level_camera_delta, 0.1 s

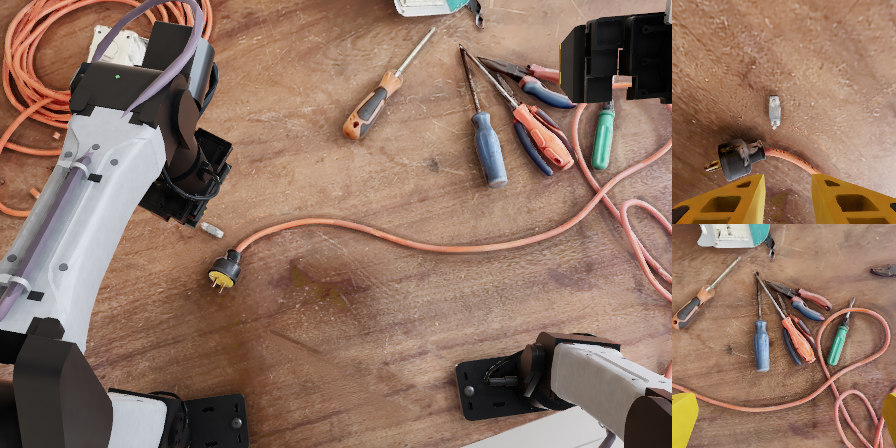R 261 501 264, -5 88 46, 99 1 10, 94. L -160 706 194, -1 100 -5, 46 5 89, 22. Camera 814, 0 97 22, 100 0 0

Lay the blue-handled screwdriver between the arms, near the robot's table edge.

R500500500 L502488504504500499501
